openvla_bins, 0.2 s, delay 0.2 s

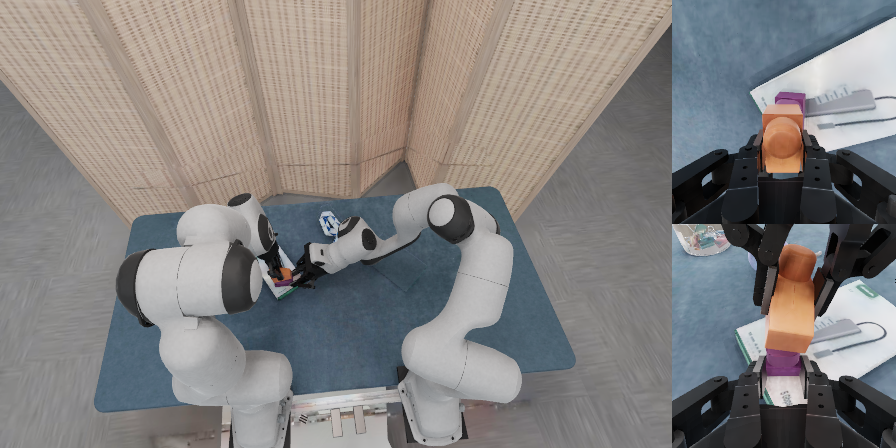R -144 188 1240, -75 44 50, -13 -84 53, 29. L -189 161 1200, 23 70 68, -12 -67 73, 28. Camera 1190, -1 -53 -85

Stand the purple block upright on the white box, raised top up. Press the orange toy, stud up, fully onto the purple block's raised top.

128 128 128 128 128 128 1 128 129 128 134 126 129 0
